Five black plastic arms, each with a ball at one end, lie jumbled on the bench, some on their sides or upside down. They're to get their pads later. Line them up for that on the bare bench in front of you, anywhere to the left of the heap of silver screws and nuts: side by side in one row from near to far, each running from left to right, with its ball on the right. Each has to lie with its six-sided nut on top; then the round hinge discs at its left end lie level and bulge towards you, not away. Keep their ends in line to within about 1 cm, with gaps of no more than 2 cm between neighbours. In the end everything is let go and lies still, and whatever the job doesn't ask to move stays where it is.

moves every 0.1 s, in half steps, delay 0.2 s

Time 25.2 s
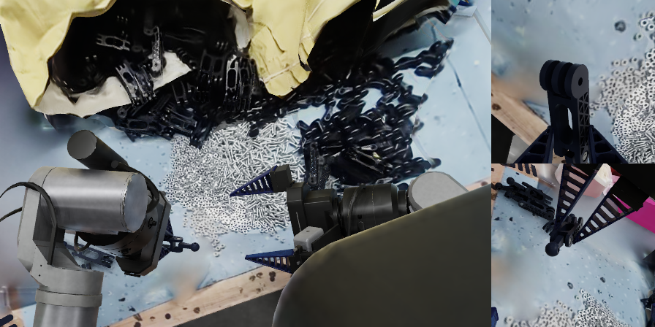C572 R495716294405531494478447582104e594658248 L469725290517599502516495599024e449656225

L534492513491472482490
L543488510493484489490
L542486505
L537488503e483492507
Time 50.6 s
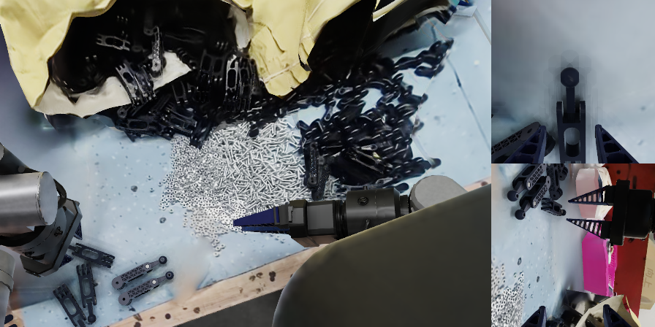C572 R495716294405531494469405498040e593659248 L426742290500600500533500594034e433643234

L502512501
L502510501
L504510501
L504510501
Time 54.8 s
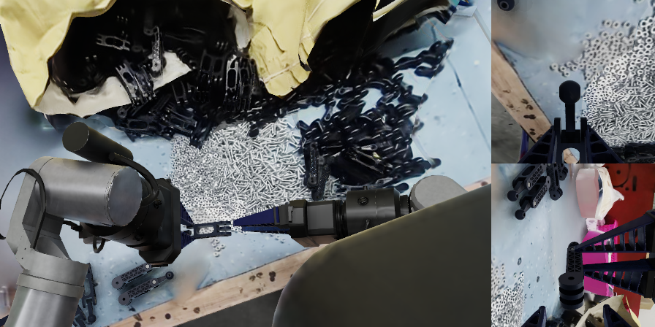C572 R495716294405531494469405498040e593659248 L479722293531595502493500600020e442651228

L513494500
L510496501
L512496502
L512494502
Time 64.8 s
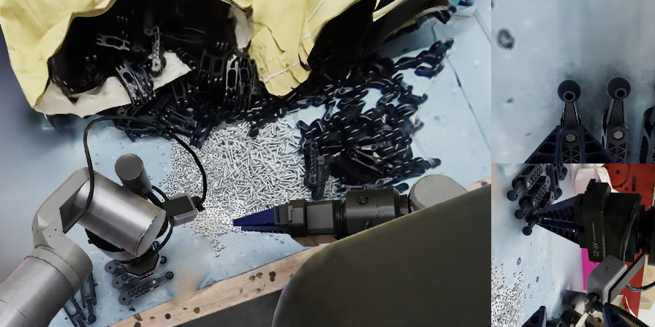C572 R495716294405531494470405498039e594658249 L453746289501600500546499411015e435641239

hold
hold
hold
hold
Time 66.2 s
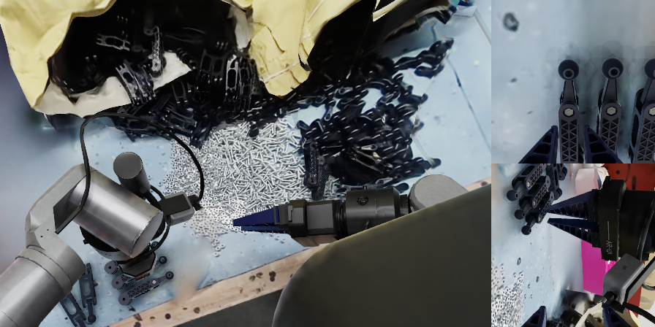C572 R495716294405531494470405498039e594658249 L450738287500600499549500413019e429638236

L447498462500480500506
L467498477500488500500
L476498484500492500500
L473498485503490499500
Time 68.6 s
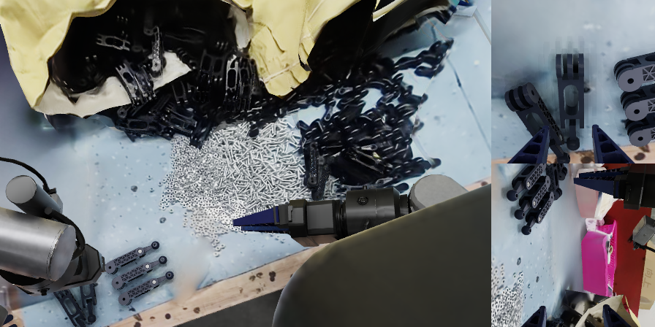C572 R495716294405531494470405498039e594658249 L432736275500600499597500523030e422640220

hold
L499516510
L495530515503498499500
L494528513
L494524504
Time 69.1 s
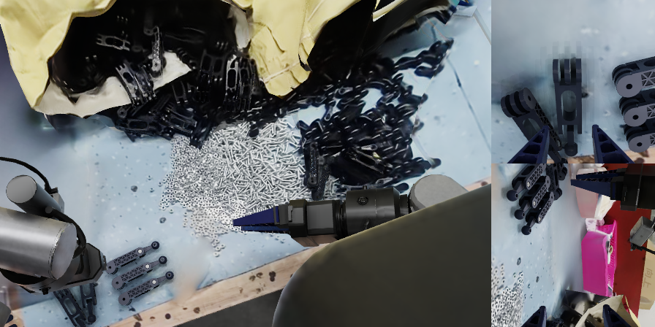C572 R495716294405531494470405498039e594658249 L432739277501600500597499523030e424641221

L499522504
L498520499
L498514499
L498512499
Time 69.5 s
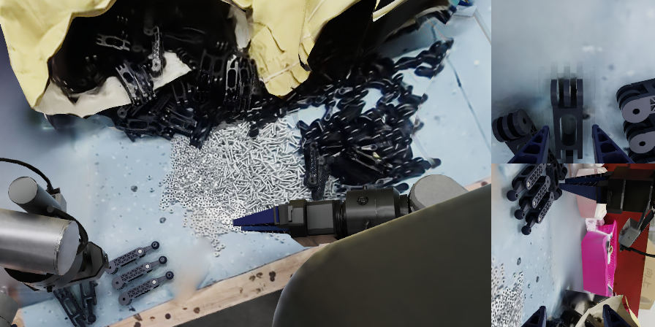C572 R495716294405531494470405498039e594658249 L431743277501600500597499524030e426642222

L497512501
L497512501
L498512499
L498510499
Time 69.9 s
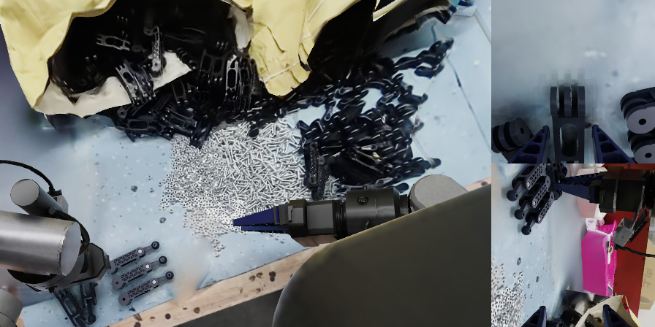C572 R495716294405531494470405498039e594658249 L431745277501600500597499524030e427643223

L498504499
hold
hold
hold
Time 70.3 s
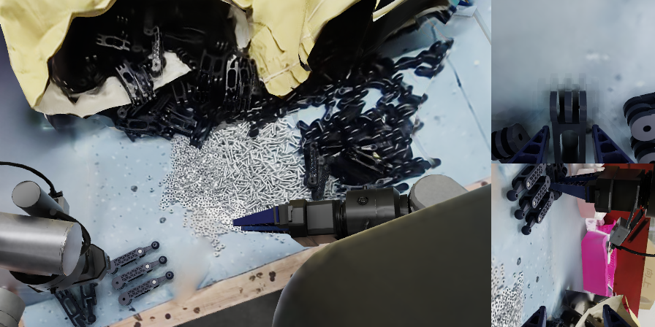C572 R495716294405531494470405498039e594658249 L431747277501600500597499524030e428644224

L499500502499500502479
L499500502499500502479
L502500501500500500489
L499502497500500500490
L499500497500500500490
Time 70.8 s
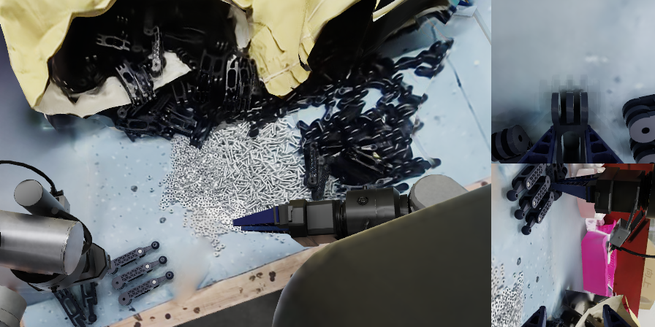C572 R495716294405531494470405498039e594658249 L431747278500600500597500524020e428644224

L499500497500500500490
L499488497
L498476499
L508458507501492498490
L520446509501484496490
L531458514500476494490
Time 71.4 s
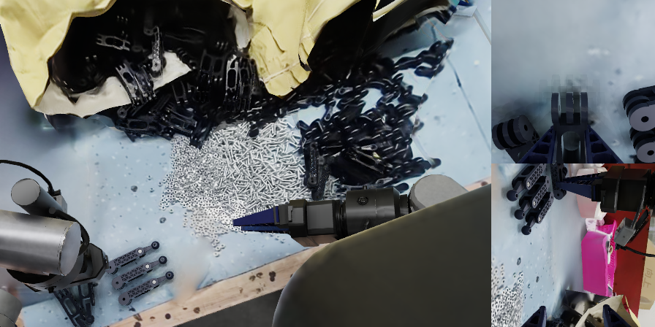C572 R495716294405531494470405498039e594658249 L431743277500600500597500525020e427643223

L539474515501470492490
L544482518501468492490
L547484517499468491490
L547484517499466491490
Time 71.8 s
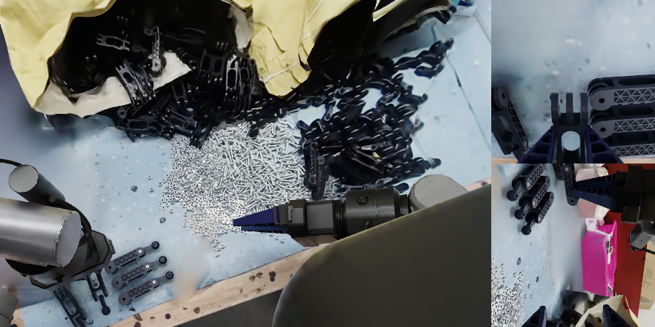C572 R495716294405531494470405498039e594658249 L438736280505600500588496547020e426643222

L544484518499466491490
L543484516499466491490
L543486516499466491490
L545486517497468491490
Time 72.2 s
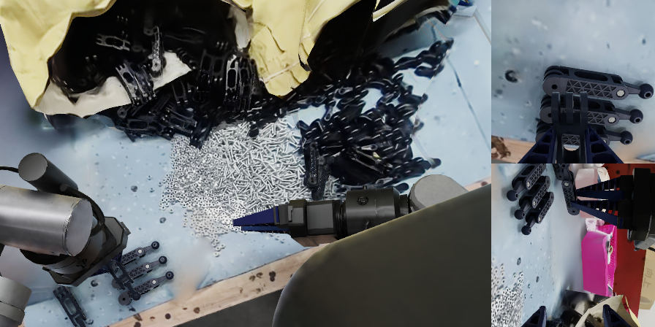C572 R495716294405531494470405498039e594658249 L446733283510599500574492566020e429644224

L546484515497468491490
L545484517497466491490
L543484516495466490490
L543484516494468492490
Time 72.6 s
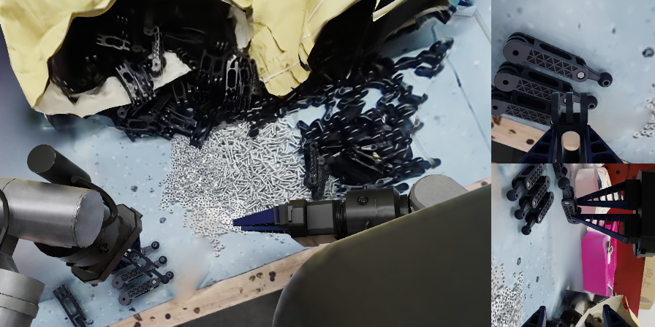C572 R495716294405531494470405498039e594658249 L455730285516599501554490584020e432647224

L543484516494468492490e530516505
L543484518495468490490e530516505
L543484516495466490490
L541484515492466491490
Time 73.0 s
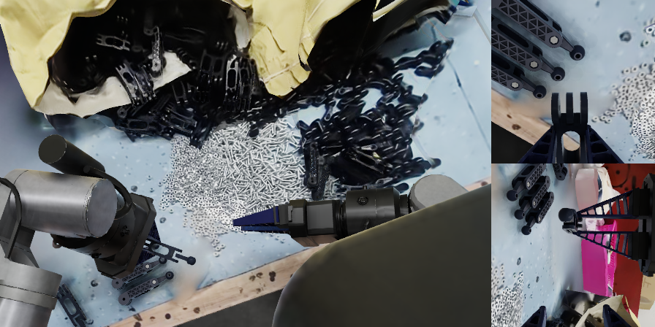C572 R495716294405531494470405498039e594658249 L464727288522598501531492595020e437649226

L545484517492468491490
L541486517492468491490
L543484518492468491490
L543484512495482496490
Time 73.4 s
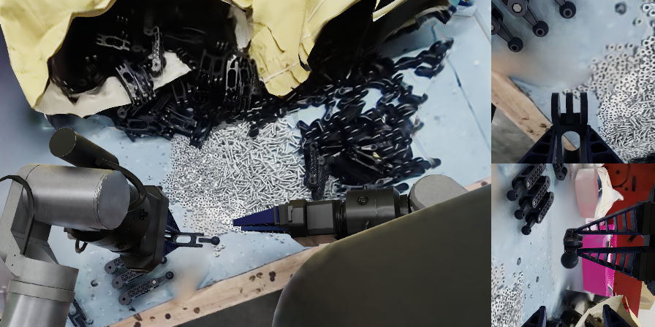C572 R495716294405531494470405498039e594658249 L472724291528596502505497600020e442652227

L542484505
L536486505e498496508
L530488505e491492510
L518490504
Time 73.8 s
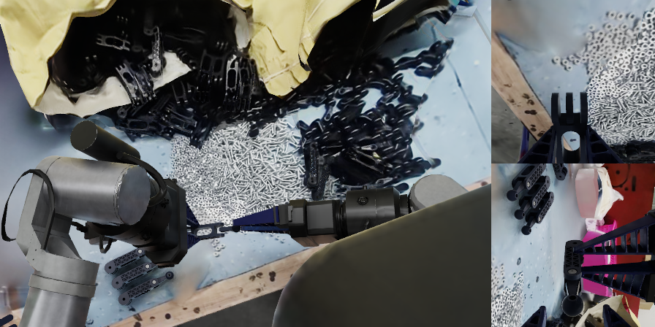C572 R495716294405531494470405498039e594658249 L482721293531595502493501600020e445653229

L518492504
L516494503
L516494503
L514494502e490494505
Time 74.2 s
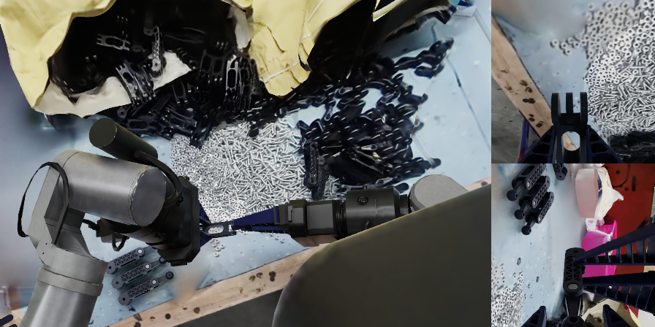C572 R495716294405531494470405498039e594658249 L485720293530595502493500600020e445652230

L514492502e487492506
L508494502
L507496504
L505496504
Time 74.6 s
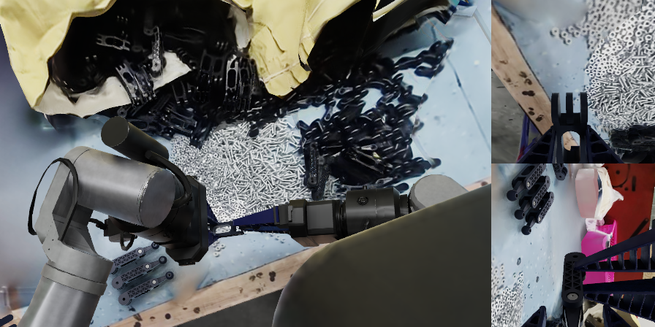C572 R495716294405531494470405498039e594658249 L487720293530595502493501600020e444651231

L503498503
hold
L504498501
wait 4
R500500500457514497500
R500500500414528493500
R499498496406530493500
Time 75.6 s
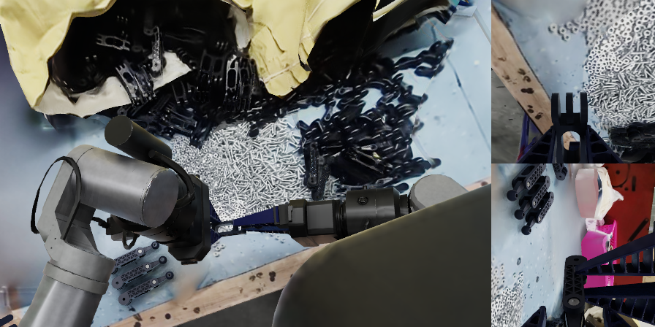C572 R495716294405531494469405506039e594658250 L488719294530595502494500600020e444651231

R499498496406530493500
R499498497405530495500
R496498499405530495500 Le489494503
R496500499406530493500 Le487492502
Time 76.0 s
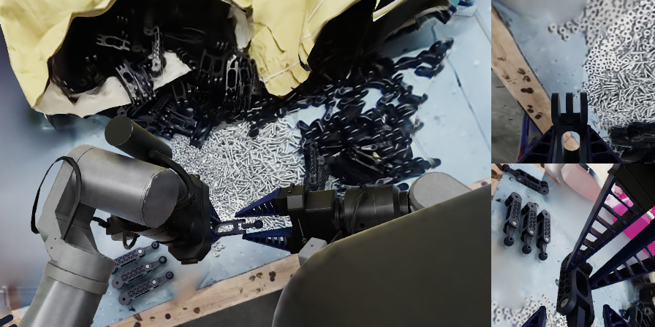C572 R495716294405531494475437573039e598656252 L488719294530595502494500600020e444651231

R498498499408530493500 L494500500
R499498497449516496470
R498500499490502499470
R499502497500500500483
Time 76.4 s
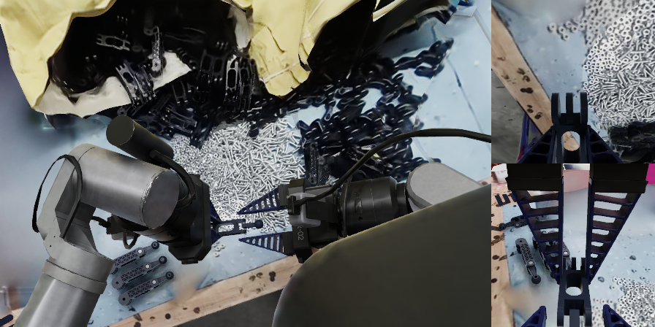C572 R495716294405531494493498600033e600655257 L488719294530595502494500600020e443650231

R498500499500500500490
R498500499500500500490
R499500497500500500490
R500500500 L500500500500500500516
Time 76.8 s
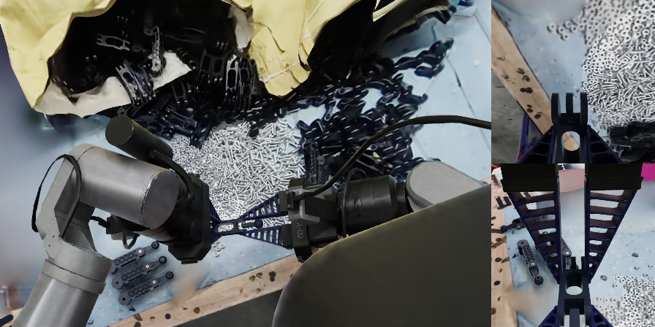C572 R495716294405531494493500600020e600654258 L488719294530595502494500600020e443650231

L500500500500500500516
R500500500506498500490 L500502500500500500511
R500500500510496501490
R500500500547486505490
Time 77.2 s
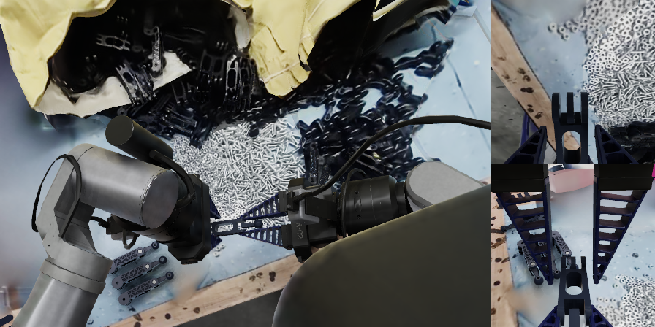C572 R495716294405532494493499600020e600655258 L488719294530595502494500600034e443650231

R500500500584474506490
R501500498592470507490
R501498503592470507490
R503500503591472506490
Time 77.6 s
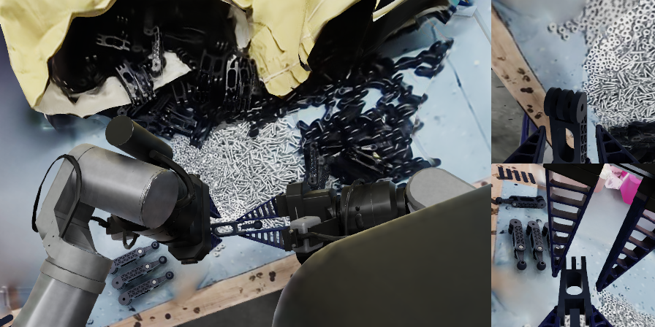C572 R494716294405531494479455587020e599656254 L488719294530595502494500600035e443650231

R504500501591472506490
R504502501591472506490
R504502501591472506490
R501502503549484503490 L500500500500500500470
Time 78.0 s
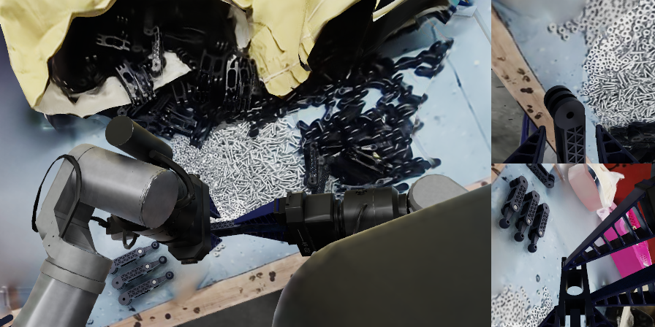C572 R494716294405531494468410529020e596657250 L488719294530595502494500600035e443650231

R501502503508498501490 L500500500500500500471
L500500500500500500484
L500500500500500500493
L500500500500500500493
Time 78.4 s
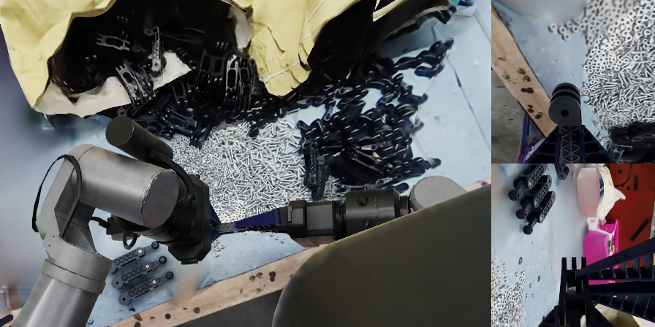C572 R495716294405531494469405498020e594658249 L488719294530595502494500600013e443650231

L500500500500500500493
R500498500499500502521 L500500500
R500498500499500502521
R502500501500500500514
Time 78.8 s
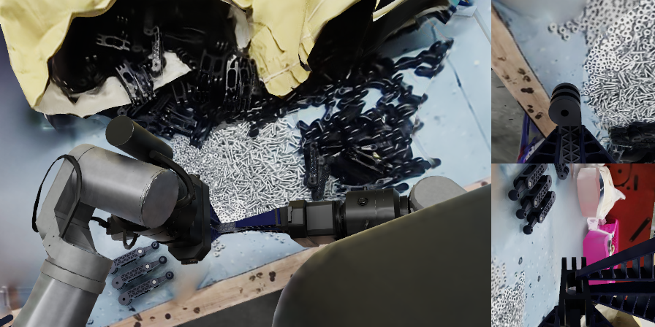C572 R495716294405531494469405498023e594658249 L488719294530595502494500600013e443650231

hold
hold
hold
hold
